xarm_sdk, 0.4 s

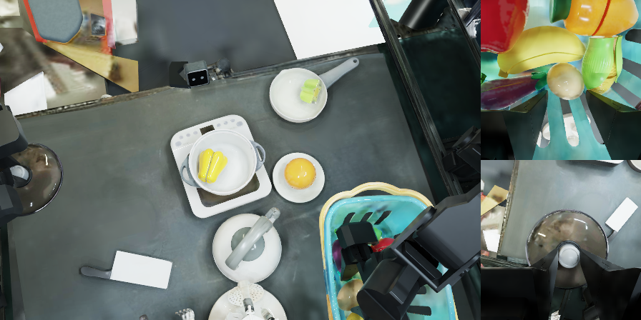R -139 -299 188, -4 22 -98, 97 22 1, 23. L 166 160 45, 19 -32 -93, 97 -6 22, 48. Camera 119 -29 781, -30 9 -95, 27 96 1
right.set_servo_cartesian([-138.7, -299.1, 188.4, 179.3, -12.7, 103.1])
right.set_gripper_position(229)
left.set_servo_cartesian([165.7, 160.3, 45.2, 166.7, 17.7, 82.2])
left.set_gripper_position(477)

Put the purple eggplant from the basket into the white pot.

right.set_servo_cartesian([-138.6, -299.2, 188.4, 179.3, -12.6, 103.1])
right.set_gripper_position(166)
left.set_servo_cartesian([166.0, 159.4, 38.2, 166.6, 17.6, 81.7])
left.set_gripper_position(493)
